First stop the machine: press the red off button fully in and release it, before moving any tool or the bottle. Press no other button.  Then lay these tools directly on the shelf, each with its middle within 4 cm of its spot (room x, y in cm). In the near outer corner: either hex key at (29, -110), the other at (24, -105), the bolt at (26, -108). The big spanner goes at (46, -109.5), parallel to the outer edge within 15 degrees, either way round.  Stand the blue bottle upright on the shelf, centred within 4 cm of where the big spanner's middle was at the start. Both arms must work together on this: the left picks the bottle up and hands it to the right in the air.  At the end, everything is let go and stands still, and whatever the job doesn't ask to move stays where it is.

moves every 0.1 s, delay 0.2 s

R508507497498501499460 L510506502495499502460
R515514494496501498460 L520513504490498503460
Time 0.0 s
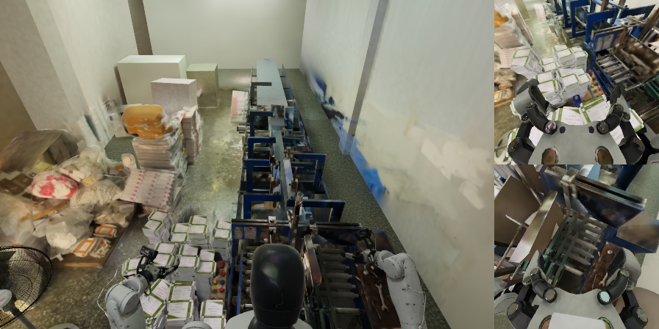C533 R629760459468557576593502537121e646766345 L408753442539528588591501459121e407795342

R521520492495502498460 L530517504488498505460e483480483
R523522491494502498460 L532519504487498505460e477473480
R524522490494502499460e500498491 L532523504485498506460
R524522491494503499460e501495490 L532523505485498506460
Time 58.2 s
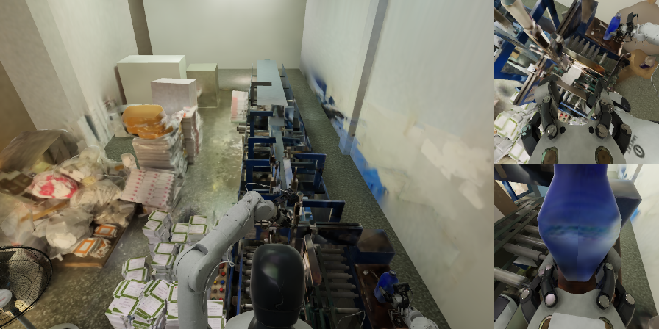C533 R681822452479515596598502521071e647764350 L547712459563570534547500412066e459676376

R500501499500501500534
R500501499500501500534
R499501499500500500529
R498501500500499501510
hold
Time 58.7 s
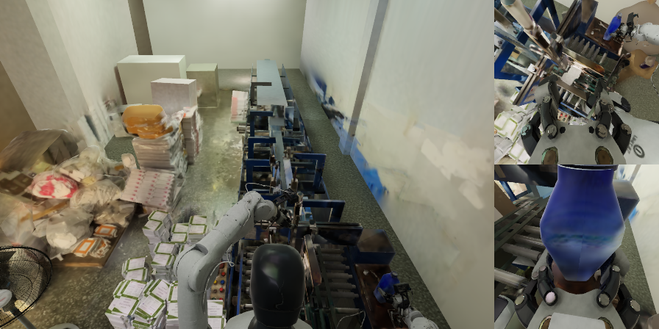C533 R682822451480515597598502520102e647763350 L547712459563570534547500412066e459676376

hold
hold
R502497489
R505495478
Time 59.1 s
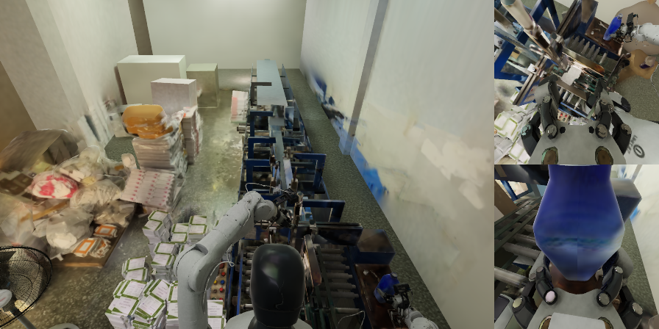C533 R682823451479515597598502521103e647763349 L547712459563570534547500412066e459676376

R508495468
R507494466
R506486468
R506479472
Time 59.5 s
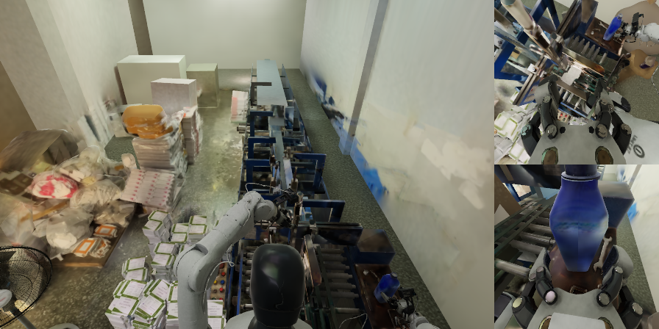C533 R684819441479514597598502521103e648757345 L547712459563570534547500412066e459676376

R505467477
R504461480
R502474488
R501492495
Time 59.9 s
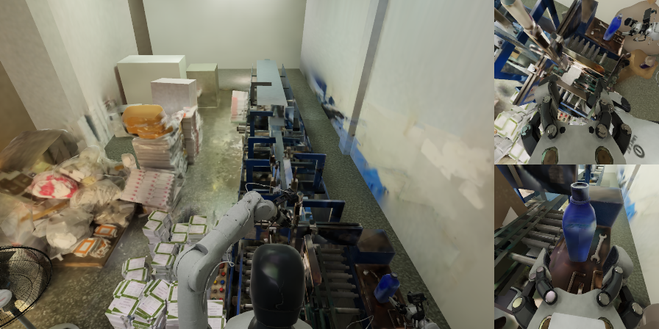C533 R686807432479515597598502521103e649747341 L547712459563570534547500412066e459676376

R498503499
hold
hold
hold
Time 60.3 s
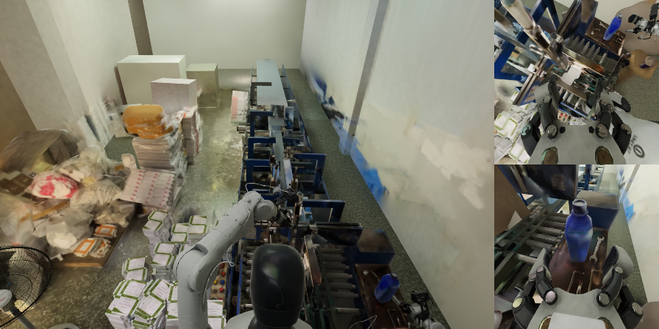C533 R686805431479515597598502521103e648742339 L547712459563570534547500412066e459676376

hold
hold
hold
hold
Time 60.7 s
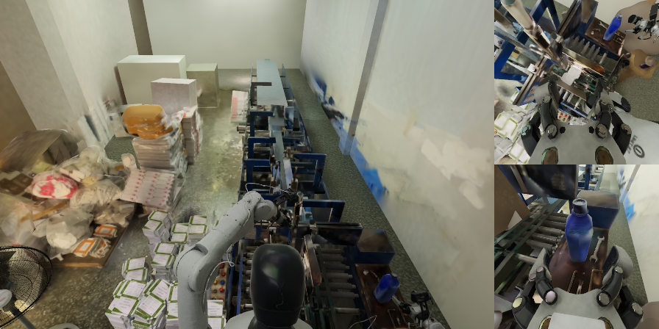C533 R686805431479515597598502521103e648742339 L547712459563570534547500412066e459676376

hold
hold
hold
hold
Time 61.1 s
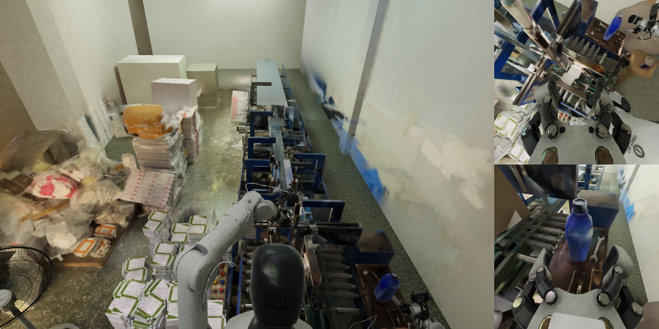C533 R686805431479515597598502521103e648742339 L547712459563570534547500412066e459676376

hold
hold
hold
hold
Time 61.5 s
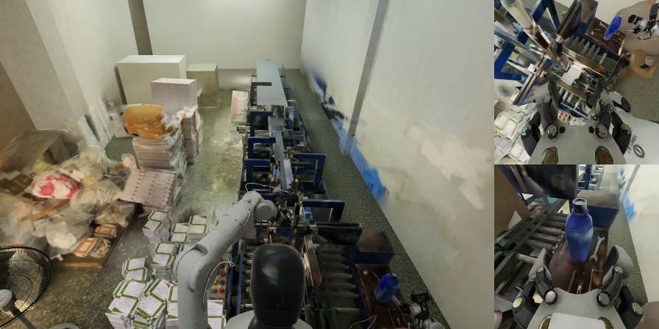C533 R686805431479515597598502521103e648742339 L547712459563570534547500412066e459676376

done
